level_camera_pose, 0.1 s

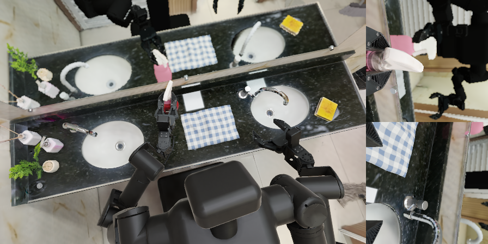R 362 875 198, -38 56 73, 88 -1 47, 108. L -66 820 313, 4 18 98, 100 0 -4, 33. Camera 1029, 0 97 23, 100 0 0
R590719299462556573588499547108 L484705328504518598600500496033

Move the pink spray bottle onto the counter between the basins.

L484705328504518598600500496068
